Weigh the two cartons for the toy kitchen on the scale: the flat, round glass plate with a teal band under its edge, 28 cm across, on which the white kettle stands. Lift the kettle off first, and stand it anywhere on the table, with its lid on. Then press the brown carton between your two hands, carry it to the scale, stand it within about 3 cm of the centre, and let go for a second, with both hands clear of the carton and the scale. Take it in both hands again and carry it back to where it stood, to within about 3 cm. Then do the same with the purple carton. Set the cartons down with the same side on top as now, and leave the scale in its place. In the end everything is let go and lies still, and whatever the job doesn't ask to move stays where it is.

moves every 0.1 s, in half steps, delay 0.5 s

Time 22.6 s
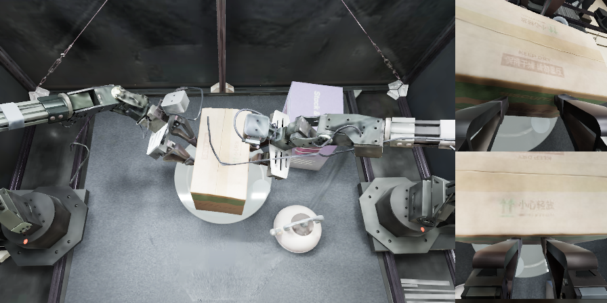C566 R516672323440579512491508401021 L485673325571564471508534594053

R520490503 L481480511
R518494505 L486482509502498498500
R518498507500502498500 L488484509
R516496507 L487484511
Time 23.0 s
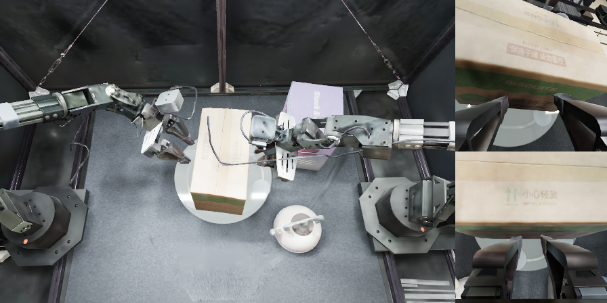C566 R519671321441580511491507401021 L481673326571565472508533594053

R516498507 L485486511
R516500507 L487486511502498500500
R514504509 L492488510
R510508508 L496488510
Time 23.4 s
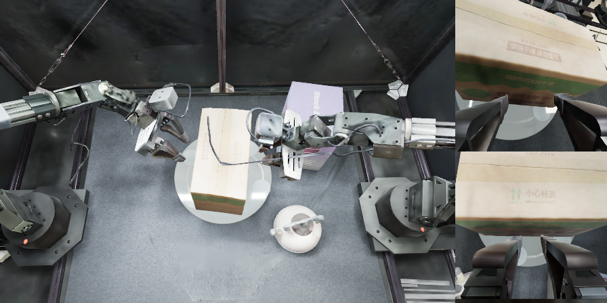C566 R521667321440579511492507401021 L478671326571565471508533594053

R506510508 L497488512
R506510508 L497488512
R506510508 L499488512
R506510508 L499488512
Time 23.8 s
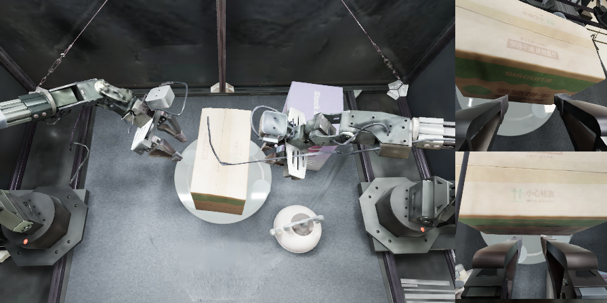C566 R523665320439579511492507401021 L476670326570565471508533594053

R506510506 L500490510
R504510504 L500492508
R504510500 L502494506
R504508500 L504496504
R502506500 L502496502
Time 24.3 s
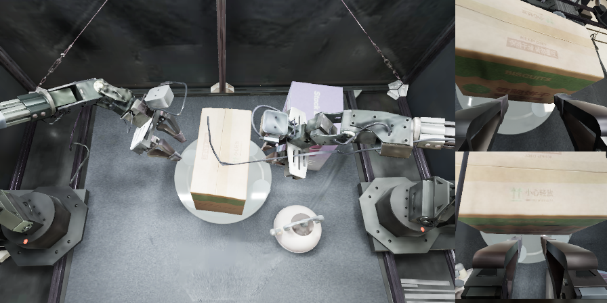C566 R523665321439579511492507401021 L476670326570565471508533594053

hold
hold
hold
hold
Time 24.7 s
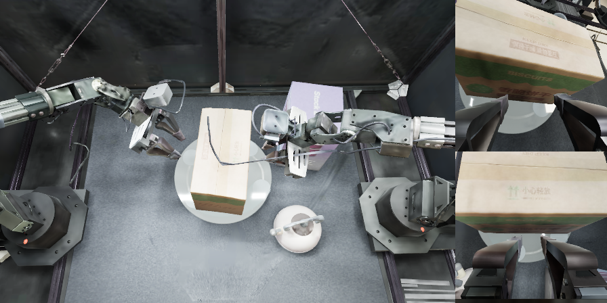C566 R523665321440579511491507401021 L476669327570565472507532594053

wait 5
R492510502 L510508498
R486518501 L520514495
R484520501 L524520491
R486516501 L525520487
R486512501 L521518487
R488510499 L519516487
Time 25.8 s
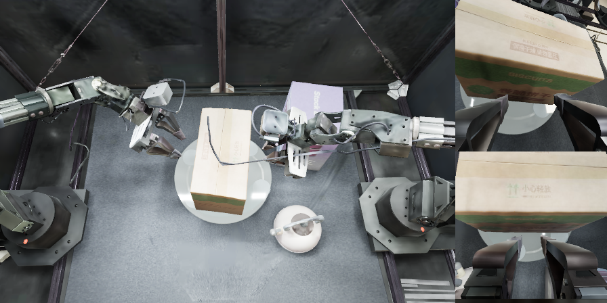C566 R524666322441580511491507401021 L476669328571565472507532594053

R486510499500500502500 L517516489
R486508499 L517516489
R488508499 L517514489
R492502500 L510512490
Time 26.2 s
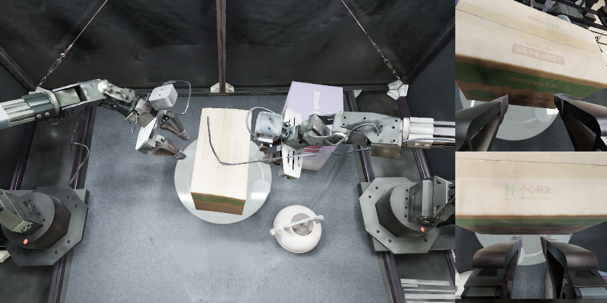C566 R521669322441580511491507401021 L479671328571565473506532595053

R494498498 L506508490
R496496498 L504508492
R496496498 L504506492
R496496498 L504506492
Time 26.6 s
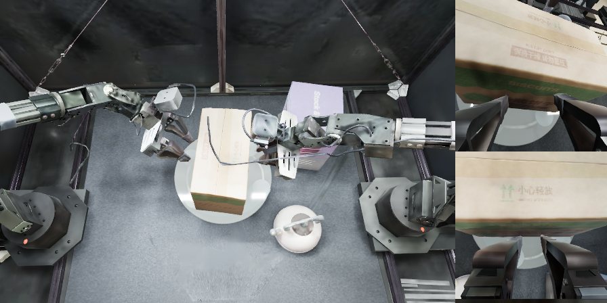C566 R520672323441580512490507401021 L481673327571565473506532595053

R496496498 L504506492
R496496498 L504504492
R496498498 L502504496
R496498498
R498498498
R498496498
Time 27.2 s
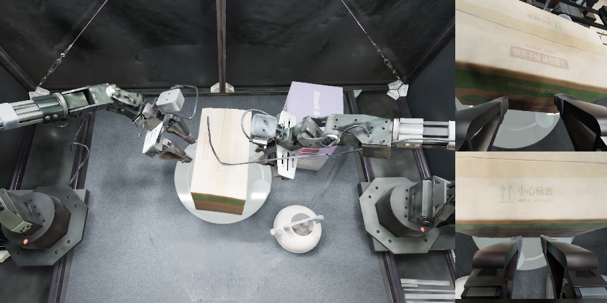C566 R519672323441580511490507401021 L482673326571565473506532595053

R498496500
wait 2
R482494495500500502500 L519496489498504498500
R464490494502498504500 L537494478498508498500
R458480492502498510500 L544486466498510494500
R460470494501498512500 L544476456496508492500
R464468494501498514500 L542474456496508490500
R466466494501500514500 L540472458496506490500
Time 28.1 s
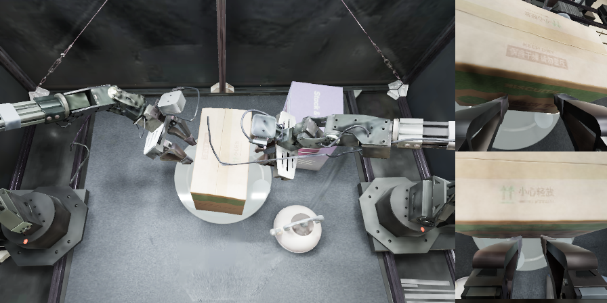C566 R519672323440580511491507401021 L483674326571565472507532594053

R466446498501500516500 L536452468499506488500
R464424500503500520500 L531430479501504486500
R449406518503502522500 L508408494501502484500
R436390535503506526500 L489386515501498482500
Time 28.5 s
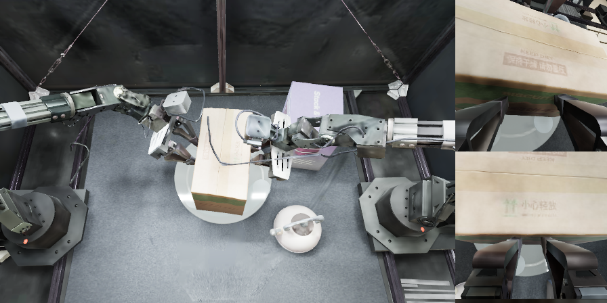C566 R516671322440579511492508401021 L485674325570565471509532594053

R416398544503506526500 L469398525501498484500
R406420543503504524500 L457420524501500486500
R402434535501502522500 L451440518499502488500
R425444522501502520500 L474450503499504488500
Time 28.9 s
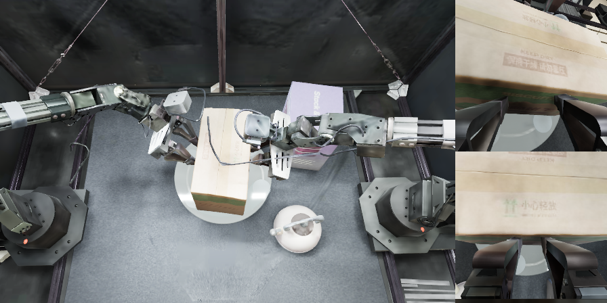C566 R516670322441580511492507401021 L485673325570565470509533594053

R423446520501500520500 L474456501498504490500
R413446522501500522500 L464462502498504490500
R403442527501500522500 L452460508498504490500
R423444518501500520500 L474464499496504490500
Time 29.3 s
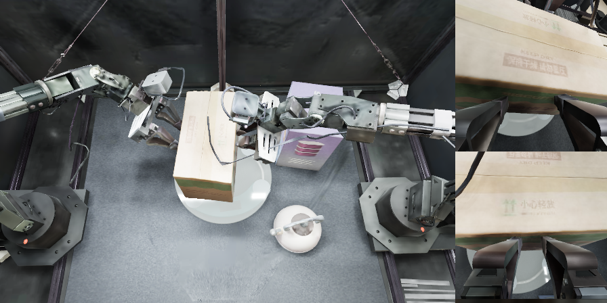C566 R506660329436576513489508401021 L475664332571564472509532594053

R423444516501500520500 L474466497496504490500
R415444518501498522500 L466464502498506490500
R403440521503498524500 L455460510501504488500
R423442514503500522500 L476460503501504488500
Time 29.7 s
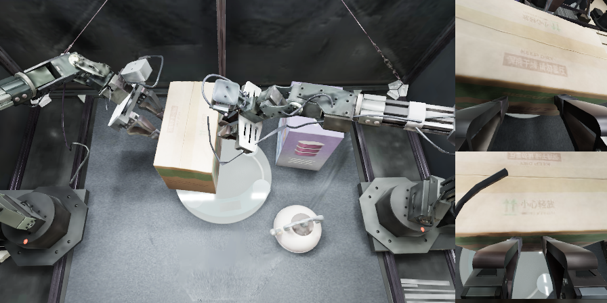C566 R495658334433573513489507401021 L464661337571564471509532594053

R427452512501500520500 L478474503498504490500
R419460512501498520500 L472488505498506490500
R409464516501498520500 L461496510496506490500
R429464511501500518500 L480494503496504490500
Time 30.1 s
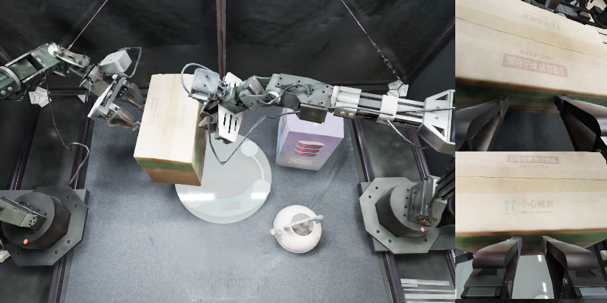C566 R484656339430571513489507401021 L453660341571564471509533594053

R433472509503498520500 L488510499496504492500
R429480509503498520500 L486526497496504492500
R419490510503500522500 L480540497494504492500
R436478503501500522500 L494528492492504492500
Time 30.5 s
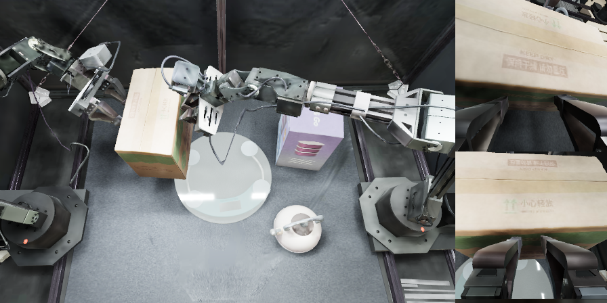C566 R473656343427568513490507401021 L442661345570565471508533594053

R446480499503500520500 L506532490494504492500
R450486500503500518500 L511542489494504492500
R456486496503500516500 L517540485494504492500
R462480490501500516500 L525528483494504492500
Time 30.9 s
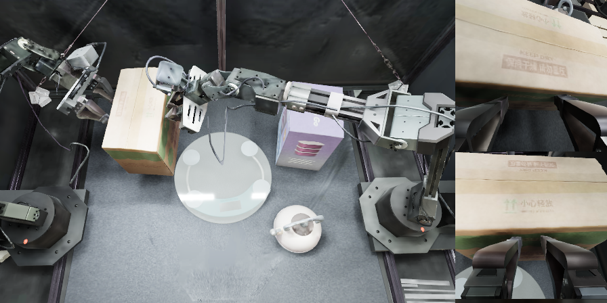C566 R464662347426566512491508401021 L433667348570566472508532594053

R473480487501500512500 L529516477494506492500
R479484485500500510500 L531510477494506494500
R500474492500500508500 L511500483494504494500
R516468497502500506500 L493496488494502496500
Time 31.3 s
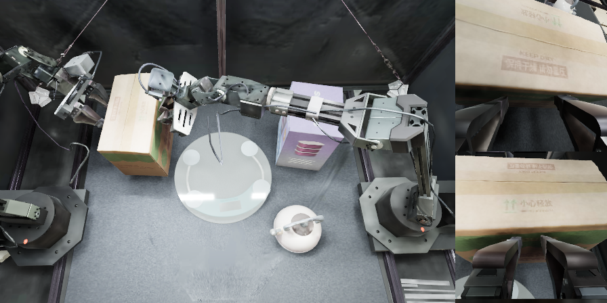C566 R458670349425565512491508401021 L427676350569567472507532594053

R528468501502502504500 L482496491496502498500
R532464506500502502500 L472498497
R524458509 L474500501498498502500
R518468509 L478498505
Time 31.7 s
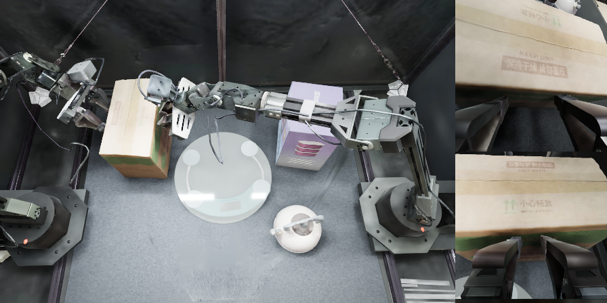C566 R457675350426566512491508401021 L426680351568567472506533594053

R518480507500502502500 L486494503
R516482507 L488492503500496500500
R516482505502502500500 L488492503
R514480505 L488492503
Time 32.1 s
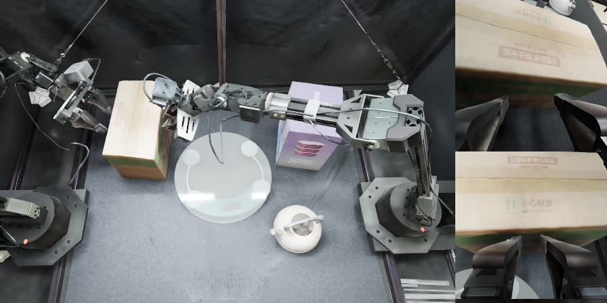C566 R460676348427567511491507401021 L424680350568566470509533594053

R514480501500502502500 L488490503
R512480501500502502500 L488490503
R510472502 L490492504
R508468504 L492494502
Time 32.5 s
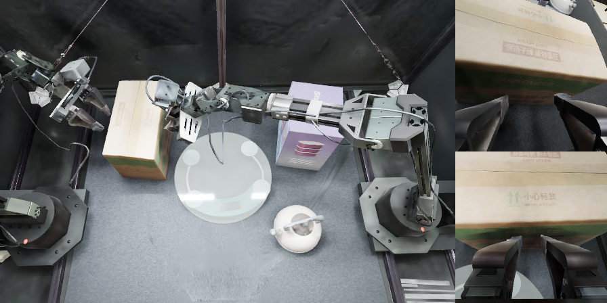C566 R462678348428568511492507401021 L422679350568567470508533594053

R506468504 L494496500
R506466504 L494496500
R506466504 L494496500
R504474504 L494498500
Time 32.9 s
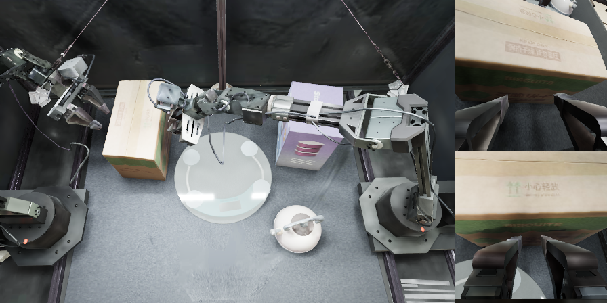C566 R463680347429570511492507401021 L422678351568567471508533594053

R502486504
R502496502
hold
hold
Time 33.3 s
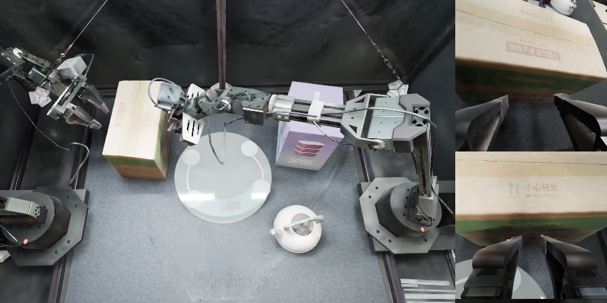C566 R463679347428569511492507401021 L421678351569567471508533594053

hold
R524488507496500498500 L496474506506498502500
R549478512494500494500 L489452513510498504500
R567468517492500494500 L495438520514498505500
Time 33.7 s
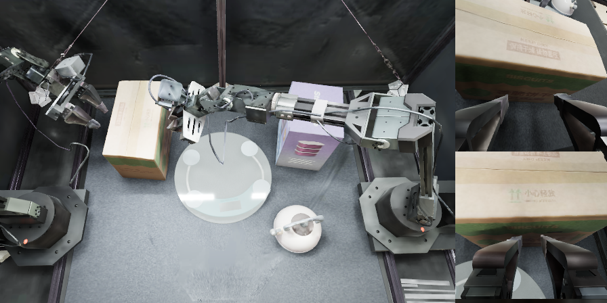C566 R464676347428568511492508401021 L421678351569567472507533594053

R575470518492498494500 L501440520516498505500
R577472514490498494500 L507444518516500505500
R552482509494498496500 L509462512510502502500
R552484507494498496500 L524470509508504502500
R560484505492498494500 L535470512510504502500
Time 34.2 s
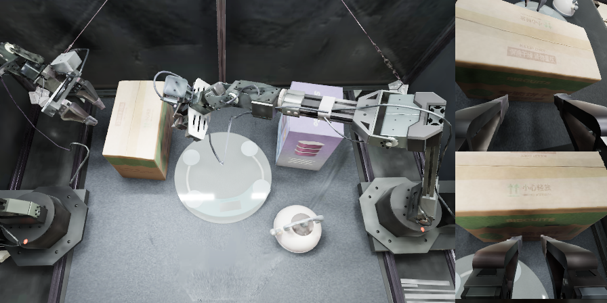C566 R469674348429570510492505401021 L420673352568569474506530595053

R572478506492498494500 L545466512512504503500
R552486507494500496500 L531476512510504500500
R554488509494500496500 L540480510508504500500
R562490505492498494500 L551482513508504500500
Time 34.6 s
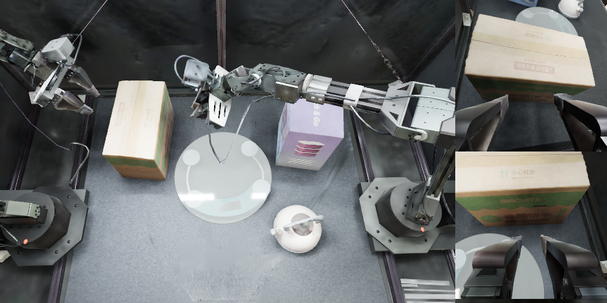C566 R481668351431572507492502400021 L420664355567572480503523597053

R574484506492496496500 L567480513510506500500
R552492507494498496500 L550486510508506498500
R552492507492500496500 L554492511506504498500
R560494501492498496500 L562496511506504498500
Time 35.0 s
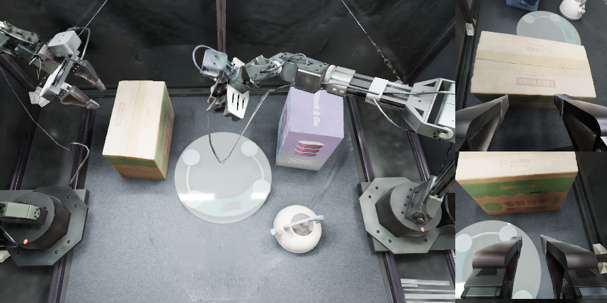C566 R491663353432573505492499400021 L425660357565574483504519598053

R574488506492498496500 L578496510508506498500
R552494509492500498500 L558498507506504498500
R552496505492498498500 L560500507506504500500
R560496501490496496500 L568502509506502500500
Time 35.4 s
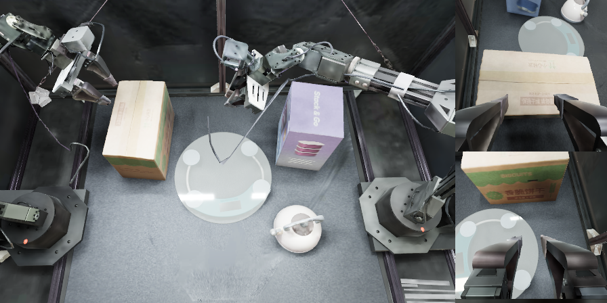C566 R502659354433574502492496400021 L433657358564575485506515599053

R572488502490498498500 L584504506508504500500
R552498505492500498500 L562502505506504498500
R552498503492500498500 L562506503506504498500
R558498499490498498500 L572508506508502498500
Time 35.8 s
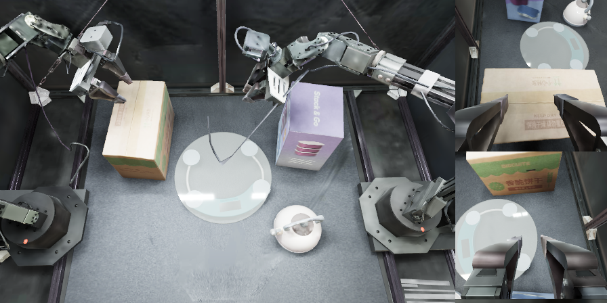C566 R513655355434575500492493401021 L443657359564576486508511599053

R572492500490498498500 L588510502510504500500
R552500505492498498500 L566506499508504500500
R550502500490498498500 L566506499508502498500
R558502497490498500500 L574508502510500498500
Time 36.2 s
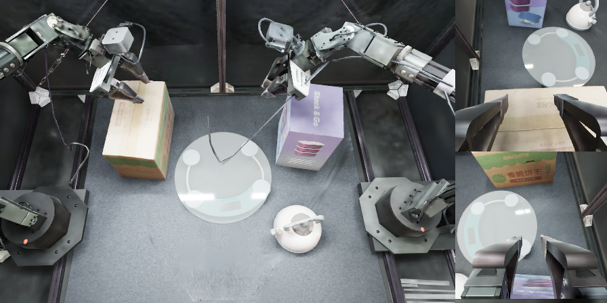C566 R524651356434575498491490401021 L453657360564576488510508599053

R572498498490498500500 L590512496510502498500
R550504500492500500500 L568508495508504498500
R548506498490500498500 L564510495508502498500
R554506493490498498500 L572510498510502498500
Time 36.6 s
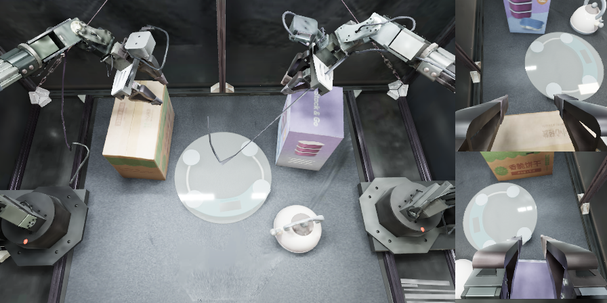C566 R535648356434575496491488401021 L464659360563577490511504599053

R568506495490500500500 L588512492512502499500
R548508498490500500500 L569508491510504498500
R546512496490500500500 L567506491510502496500
R552516493490498498500 L574508496510500496500
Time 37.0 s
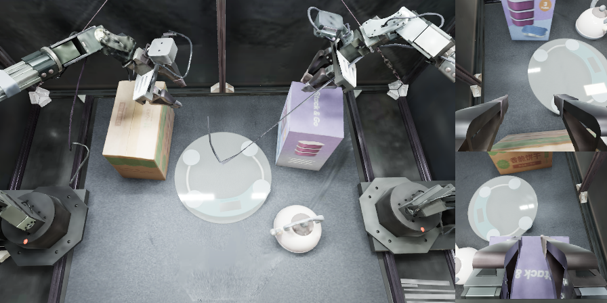C566 R546645356434575495491486401021 L476661359564577493512499599053

R566514493490500498500 L589510490512502497500
R546514498490500500500 L569506487508504496500
R540522496490500500500 L567506489510502496500
R544528492488500499500 L574508494512500495500
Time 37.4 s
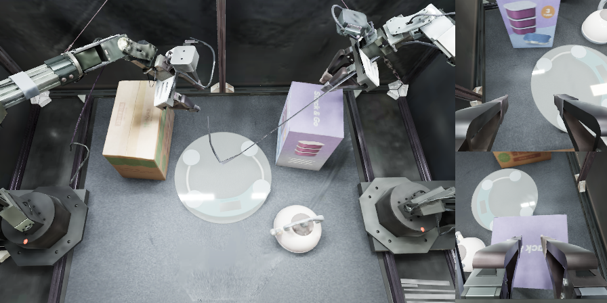C566 R557644355434575495489484402021 L487663358564577496512495599053

R557528491488502499500 L589510488512502495500
R538524496490502500500 L567504483510504494500
R530532495488500501500 L567504485510502494500
R528544493488498503500 L577502490512500493500
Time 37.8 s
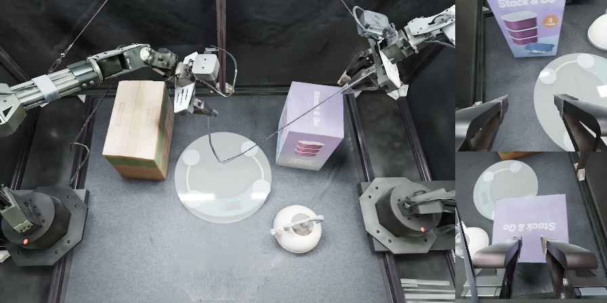C566 R567644354435576495488483402021 L498666357564577500513490599053

R534550496486500503500 L589508484514502493500
R524538497486500503500 L567500483510504494500
R510550496486500505500 L567502483510502492500
R502566498484498507500 L573502486512500491500
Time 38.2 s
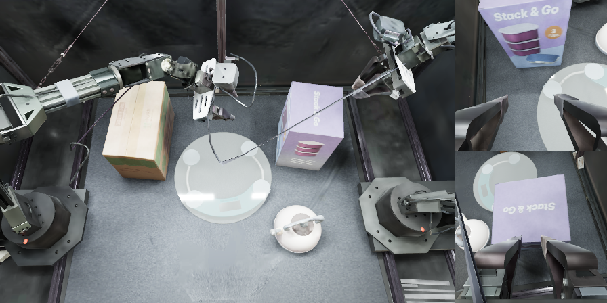C566 R575646353435576495486481403021 L509668356565576503513485598053

R500574500484498507500 L577504486514500491500
R500564500484498507500 L567498479512504491500
R496556500486500505500 L553496483510504492500
R492550498486500505500 L541494488508502492500
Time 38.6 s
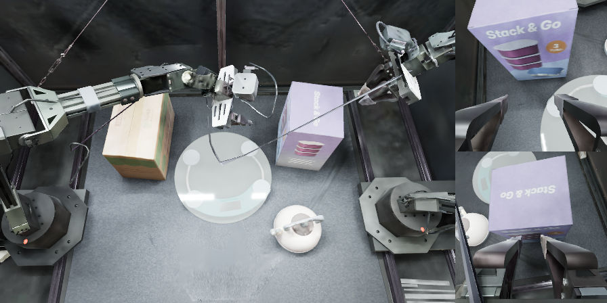C566 R580652351435575493485478403021 L520671354567574507513479597053

R490546498488498505500 L537492490506500494500
R490540496488498505500 L533492490506500494500
R490534498490498504500 L529490489506502494500
R490532496490496504500 L527488489504502494500
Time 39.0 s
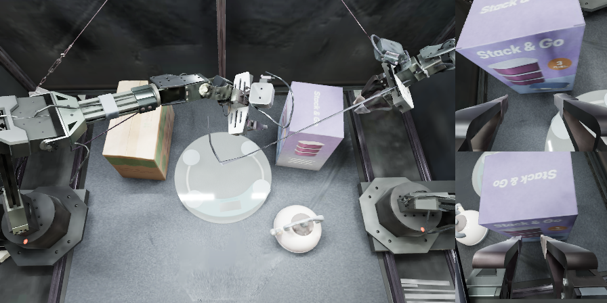C566 R581661351433573490486474404021 L530674353569571511512473596053

R490532496490496504500 L525488489504502494500
R488532493488496503500 L525486489504502494500
R488532493488496503500 L525488487506502494500
R490526494490496504500 L523484489504500494500
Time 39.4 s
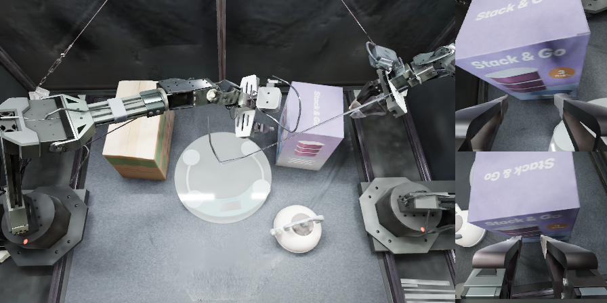C566 R580666351432572489486472405021 L534675352570570513512471595053

R492518494490496504500 L519486489504500494500
R492516492490496504500 L516484491504502494500
R492514492492496504500 L512484493
R492516492492496504500 L512486491
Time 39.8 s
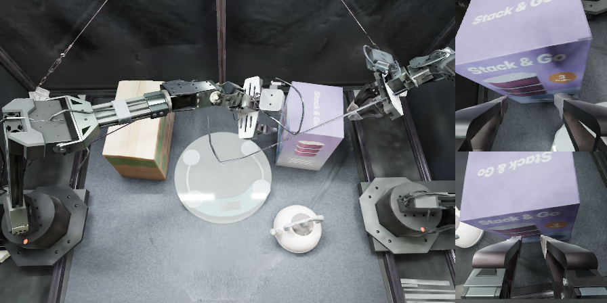C566 R580669352431572489485471405021 L536675352570570513512470595053

R492514494492496502500 L512486493
R494510496492496502500 L510486492
R496506496 L506492494
L504494498
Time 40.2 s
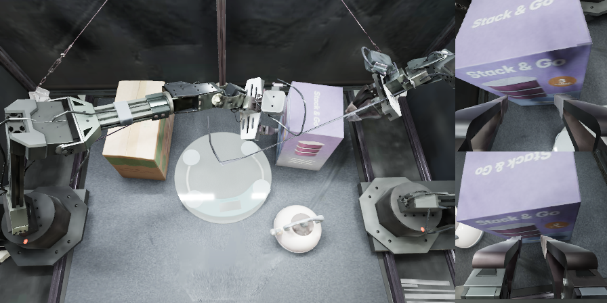C566 R579670351431572488486471405021 L537675352571569514511469594053

L502496500
hold
hold
hold
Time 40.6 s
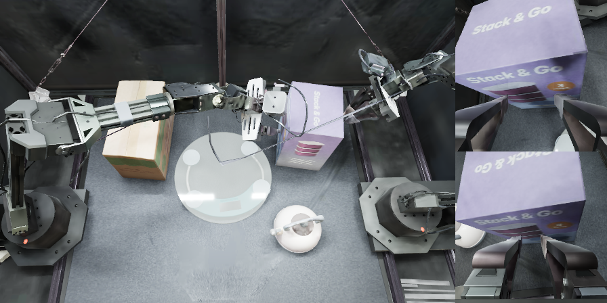C566 R579672351431571485487467406021 L538674351572568514511468594053

R478498501 L519502487500502502500
R458496500500498502500 L539506472500504506500
R452490496502496506500 L542504456500506504500
R460486492500496508500 L537498448500508500500
R464486492500496508500 L531496447500508496500
R466486492500496508500 L529496449498508496500
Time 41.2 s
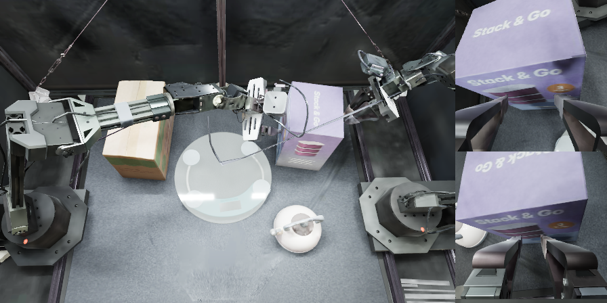C566 R578672350431570484488466407021 L539673351572567515511467594053

R466474490500496508500 L527466449500508492500
R467460488502496508500 L525436445501508488500
R457434482502494510500 L511422438498506490500
R449410475503490512500 L499410432498504492500
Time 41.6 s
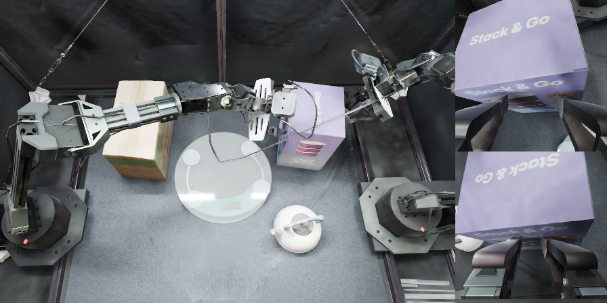C566 R575672350431570484489467406021 L542673350571569515513467594053

R430398465503486514500 L480394421500500490500
R414394454503482516500 L466390414503496488500
R404408451503482516500 L456406416502496490500
R402422451503484516500 L452422422502496490500
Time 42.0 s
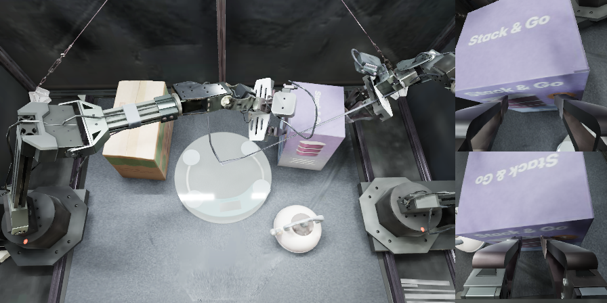C566 R575670350431570484488466407021 L542673350571569515513468594053

R406436455503488516500 L455438430502498492500
R404450455501494516500 L451456446502502494500
R400462455501498514500 L442468459502504494500
R398466457501500514500 L437478469502502496500
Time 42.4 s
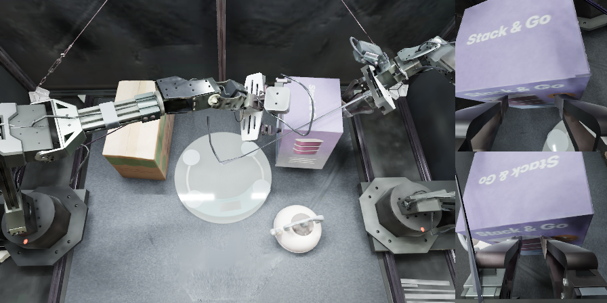C566 R567658346430569481492466406021 L534661345570569518507468595053

R398472457501500514500 L435486469500502498500
R396476455499500514500 L433492469
R400478457499500514500 L439498471502502498500
R402480455499498512500 L444500459502502498500
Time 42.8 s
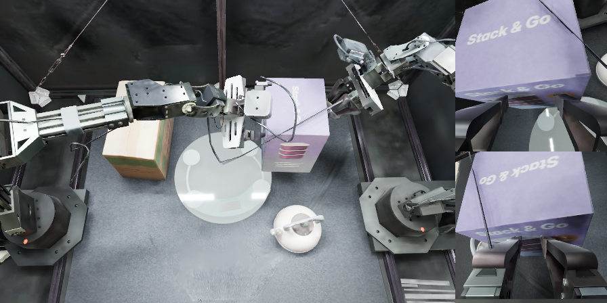C566 R556652341429567479496466406021 L523656338568570521504468595053

R402478453499498512500 L444500451502504500500
R402478451499498512500 L447500441
R404484449499500512500 L447508439500506500500
R404488449501502512500 L447516443502508500500
